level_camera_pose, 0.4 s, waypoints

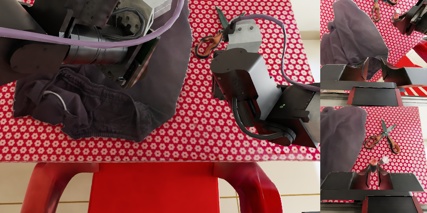R 149 491 301, -5 48 88, 99 -6 9, 19. L -40 398 262, 51 72 47, 68 0 -73, 40. Camera 552, 2 92 40, 100 -2 0
R537623325495548588599494509019 L490600315551572547568500427040

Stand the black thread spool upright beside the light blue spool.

R534616332506507600600498495001 L490599315552571547567500426040
